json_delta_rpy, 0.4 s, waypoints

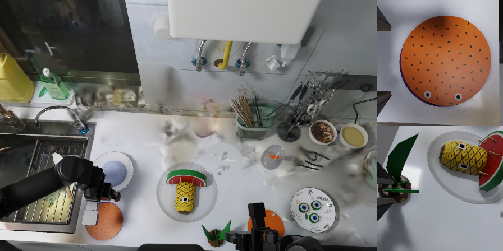R 214 -193 87, 25 47 -85, 19 -88 -43, 19. L 335 277 44, 0 0 -100, 0 100 0, 80. Camera 52 -26 1252, 45 0 -89, 5 -100 2

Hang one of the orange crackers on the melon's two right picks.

{"right": {"position": {"x": -7.8, "y": -15.0, "z": 29.1}, "rotation": {"roll": 0.0, "pitch": -0.4, "yaw": 0.0}, "grip": 0.19}, "left": {"position": {"x": 4.3, "y": 0.2, "z": -25.2}, "rotation": {"roll": 0.2, "pitch": 0.3, "yaw": 0.0}}}
